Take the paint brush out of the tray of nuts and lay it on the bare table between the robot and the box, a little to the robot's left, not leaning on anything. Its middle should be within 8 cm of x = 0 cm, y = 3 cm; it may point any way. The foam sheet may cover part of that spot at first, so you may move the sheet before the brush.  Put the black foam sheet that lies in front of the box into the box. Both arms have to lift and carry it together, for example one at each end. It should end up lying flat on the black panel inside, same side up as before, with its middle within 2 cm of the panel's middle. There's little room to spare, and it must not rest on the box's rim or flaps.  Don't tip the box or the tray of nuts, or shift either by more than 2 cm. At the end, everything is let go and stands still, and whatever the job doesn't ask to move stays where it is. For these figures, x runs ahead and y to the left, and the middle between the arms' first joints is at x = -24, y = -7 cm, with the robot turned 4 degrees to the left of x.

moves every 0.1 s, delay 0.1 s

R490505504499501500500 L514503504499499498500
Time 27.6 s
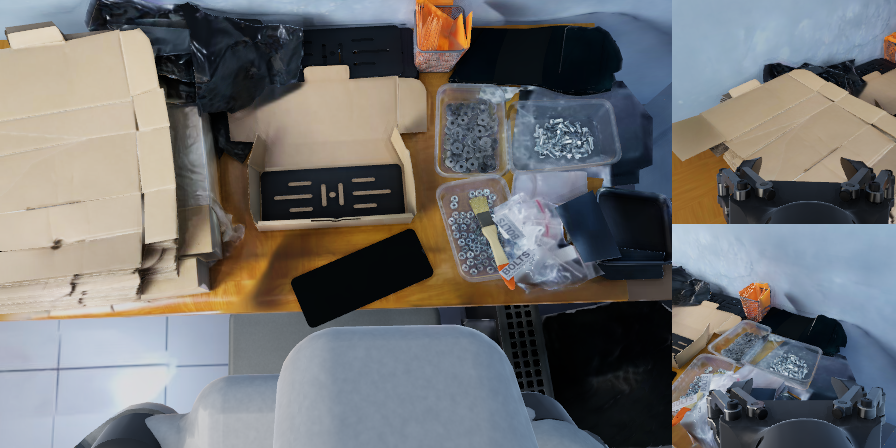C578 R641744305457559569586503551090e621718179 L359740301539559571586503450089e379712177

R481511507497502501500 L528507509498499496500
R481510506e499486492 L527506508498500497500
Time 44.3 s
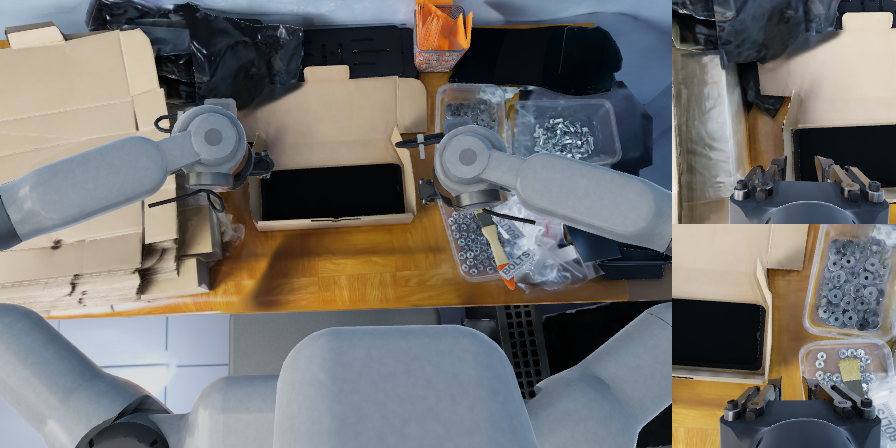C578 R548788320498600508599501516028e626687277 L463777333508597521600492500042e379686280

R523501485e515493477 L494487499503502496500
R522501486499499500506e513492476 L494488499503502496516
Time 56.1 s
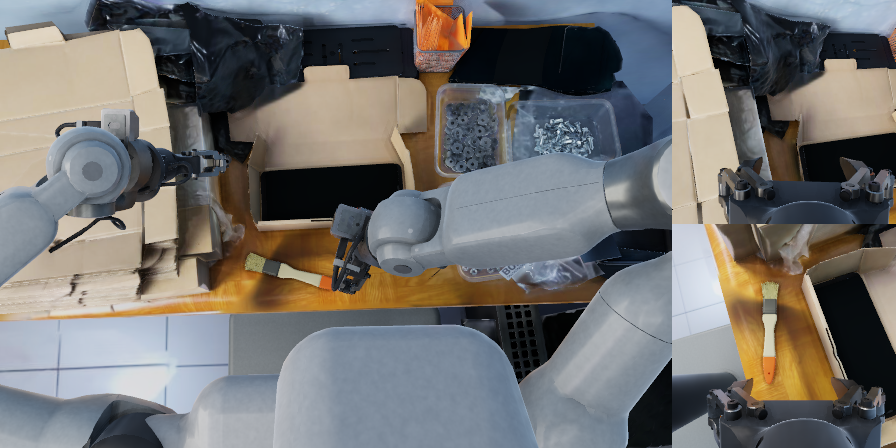C578 R505778297477597505525501597089e590644292 L449759333528589536596474488088e363685246

hold
hold
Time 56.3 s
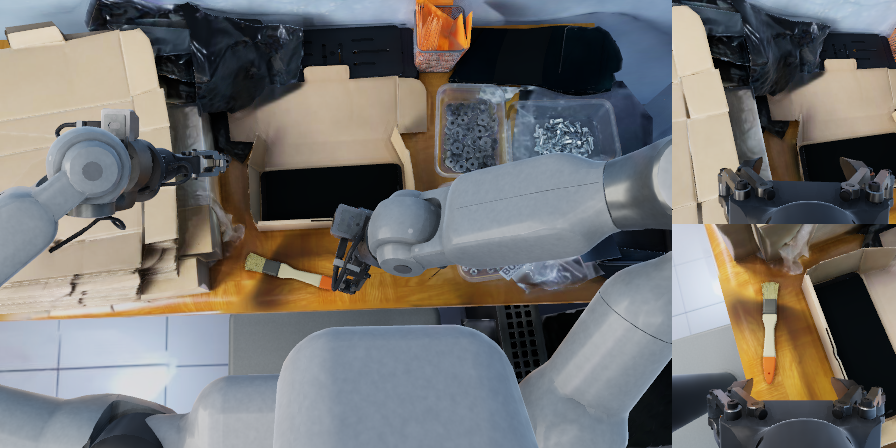C578 R505778297477597505525501597089e590644292 L449759333528589536596474488088e363685246

hold
hold
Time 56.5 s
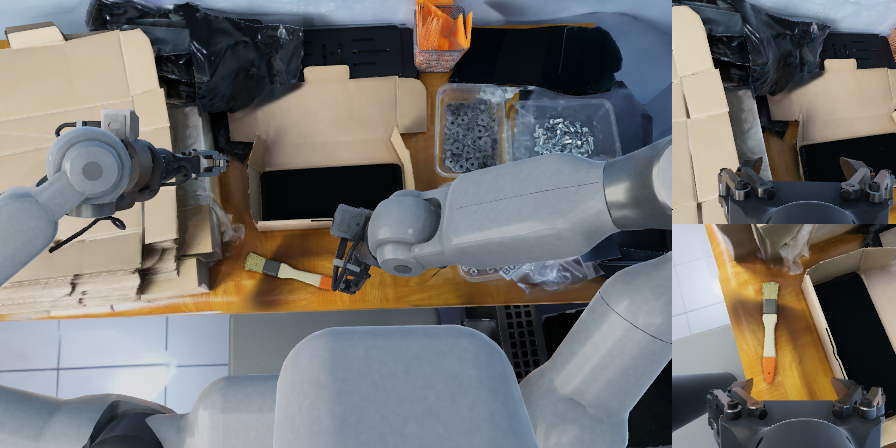C578 R505778297477597505525501597089e590644292 L449759333528589536596474488088e363685246

done
